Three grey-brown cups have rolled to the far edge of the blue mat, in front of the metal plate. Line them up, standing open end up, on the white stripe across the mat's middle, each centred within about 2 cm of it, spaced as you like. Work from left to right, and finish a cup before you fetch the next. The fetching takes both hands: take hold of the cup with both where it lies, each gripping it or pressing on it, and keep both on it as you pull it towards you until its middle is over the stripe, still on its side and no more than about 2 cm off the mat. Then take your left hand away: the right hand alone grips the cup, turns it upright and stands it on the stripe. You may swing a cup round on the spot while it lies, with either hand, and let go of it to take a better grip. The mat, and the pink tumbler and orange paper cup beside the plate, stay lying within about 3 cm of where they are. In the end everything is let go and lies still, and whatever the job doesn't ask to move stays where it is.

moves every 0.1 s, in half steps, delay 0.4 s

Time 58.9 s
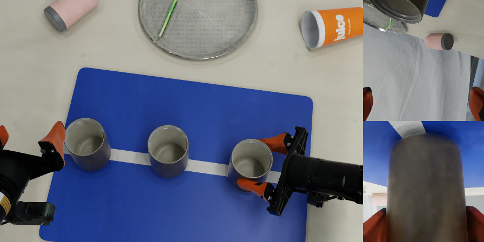C568 R531732320421552533461500408075 L438701324518543588405530504099

R500498502500500500526
R500498500500500500526
R500498500500500500518
hold
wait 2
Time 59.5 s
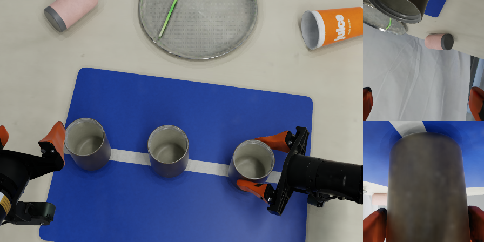C568 R531732320421551534460500408089 L438701324518543588405530504099

hold
R523464489
R548430479
R565404469
R568398462
R543432471
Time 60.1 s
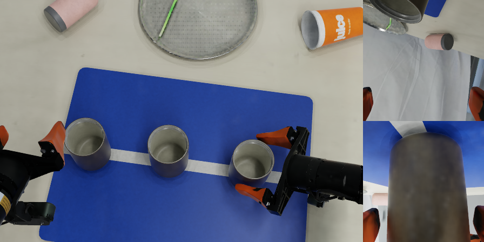C568 R532731321421551534460500408098 L438701324518543588405530504099

R518466480
R503490490
R499494494
R500494496
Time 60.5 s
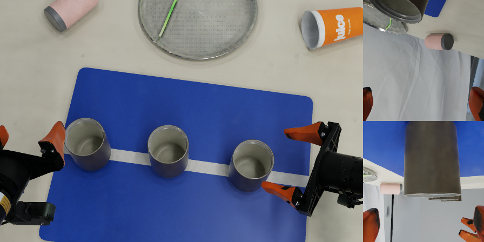C568 R542717317422551536458501409098 L438701324518543588405530504099

R500494496
R498494496
R498496496
R498496496
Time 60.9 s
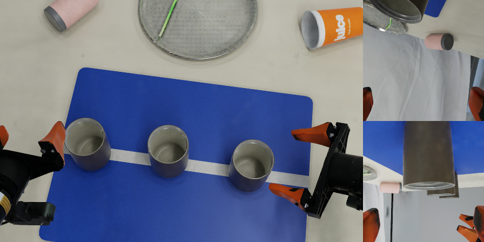C568 R544715316422552535459500409098 L438701324518543588405530504099

R498496496
R498496496
R496496496
R496496496
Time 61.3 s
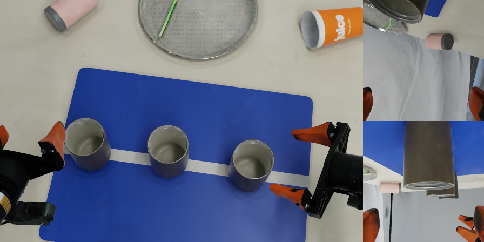C568 R544715316422552535459501409098 L438701324518543588405530504099

R496496496
R496496498
R496496498
R498496498
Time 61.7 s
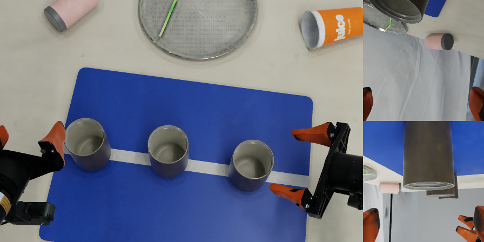C568 R544715316422552535459501409098 L438701324518543588405530504099

R496496496
R496496496
R496496496
R496496496
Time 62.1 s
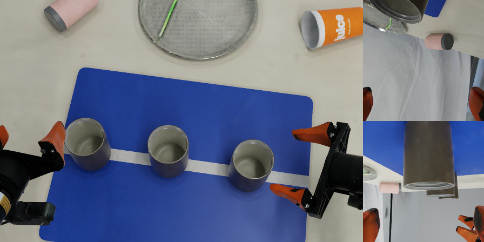C568 R544715316422552535459501409098 L438701324518543588405530504099

R498496496
R496496496
R496496496
R498496496
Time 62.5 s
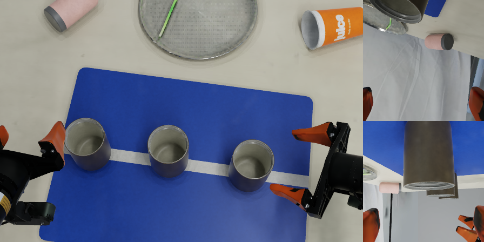C568 R544715316422552535459501409098 L438701324518543588405530504099

R498496496
R496496496
R498496496
R498496496
R496496496
R496496496
R498496496
R498496496
R496496496
R496496496
done
